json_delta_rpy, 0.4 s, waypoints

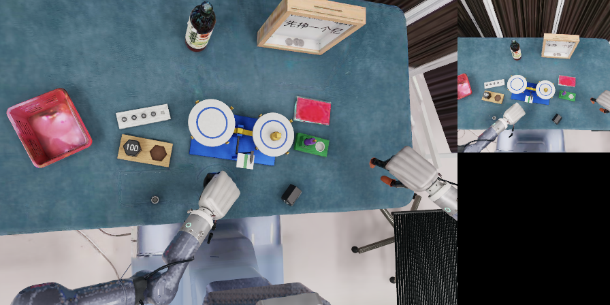R 325 -375 151, -18 19 -97, 72 69 0, 36, tips -14 94 125, -27 130 139, -29 76 89, -43 78 74, -58 79 61. L 281 74 57, -10 -7 -99, 60 -80 0, 0, tips 2 100 108, 24 105 137, 23 80 76, 40 82 68, 57 81 60. Camera 350 246 894, 5 -25 -97, -3 -97 25

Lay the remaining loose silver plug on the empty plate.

{"right": {"position": {"x": 0.1, "y": 0.1, "z": 0.1}, "rotation": {"roll": 0.1, "pitch": 0.3, "yaw": -0.4}, "grip": 0.37, "thumb": {"thumb_x": 0.5, "thumb_y": 1.5, "thumb_z": -1.8}, "index": {"index_x": 0.0, "index_y": -0.5, "index_z": -0.1}}, "left": {"position": {"x": -8.4, "y": 60.2, "z": 10.0}, "rotation": {"roll": -0.3, "pitch": 0.5, "yaw": -0.3}, "grip": 0.15, "thumb": {"thumb_x": 1.3, "thumb_y": -1.6, "thumb_z": 4.4}, "index": {"index_x": 0.6, "index_y": 4.3, "index_z": 2.2}}}
